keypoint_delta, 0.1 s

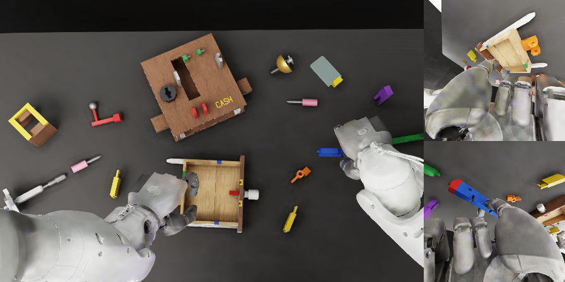R 268 955 202, 13 99 1, -6 1 -100, 8, tips -44 -83 190, -41 -98 189, -23 -75 100, -5 -78 94, 15 -85 83. L -35 942 100, 39 92 -2, -5 5 100, 15, tips -39 85 193, -38 107 192, -17 77 102, 2 78 96, 21 80 84. Camera 1026, 0 97 23, 100 0 0

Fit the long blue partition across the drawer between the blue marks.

R502473501499500492500500508 L500500500499500505500500496t500501500i500499500m500500500
